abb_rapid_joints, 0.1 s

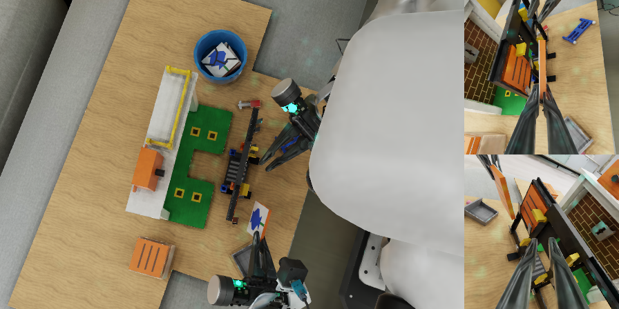R joints -35 -50 81 -22 8 -16 -2, 193 -23 142, 49 85 -21, 81 -34 48, 12. L joints -19 70 -60 -30 -9 -7 -7, 167 98 140, 34 -84 -42, -90 -16 -41, 6. Camera 202 130 955, 6 -17 -98, -94 -34 0
T_ROB_R: MoveAbsJ [-35.1,-50.2,81.3,-22.2,8.0,-16.5,-2.0], vmax, fine, tool0;
T_ROB_R: g_MoveTo 12.4;
T_ROB_L: MoveAbsJ [-19.1,69.7,-59.8,-29.8,-8.9,-6.7,-6.8], vmax, fine, tool0;
T_ROB_L: g_MoveTo 5.7;

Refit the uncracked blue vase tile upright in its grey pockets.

T_ROB_R: MoveAbsJ [-33.3,-47.1,81.8,-19.7,6.6,-19.7,0.0], vmax, fine, tool0;
T_ROB_R: g_MoveTo 12.1;
T_ROB_L: MoveAbsJ [-18.0,69.5,-60.7,-32.0,-9.0,-5.3,1.5], vmax, fine, tool0;
T_ROB_L: g_MoveTo 0.0;
